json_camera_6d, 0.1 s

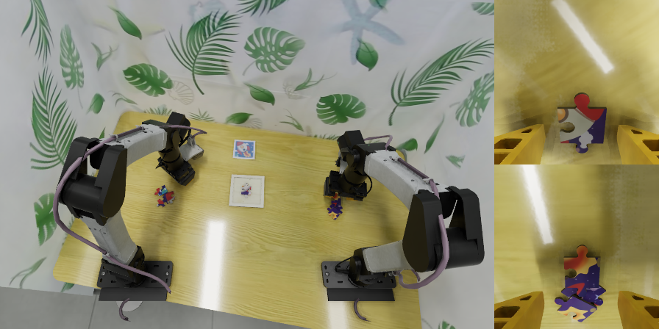R 284 94 859, -1 48 88, 98 16 -8, 49. L -222 33 919, -2 47 88, 76 58 -29, 49. Camera 844, 1 -47 -88
{"right": {"position": [0.284, 0.094, 0.859], "rotation": [0.173, -0.866, 0.470, 0.985, 0.155, -0.076], "gripper": 0.049}, "left": {"position": [-0.222, 0.033, 0.919], "rotation": [0.648, -0.669, 0.365, 0.762, 0.578, -0.292], "gripper": 0.049}}

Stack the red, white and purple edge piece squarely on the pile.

{"right": {"position": [0.284, 0.094, 0.859], "rotation": [0.173, -0.865, 0.470, 0.985, 0.155, -0.076], "gripper": 0.049}, "left": {"position": [-0.223, 0.036, 0.920], "rotation": [0.648, -0.664, 0.373, 0.761, 0.577, -0.295], "gripper": 0.047}}
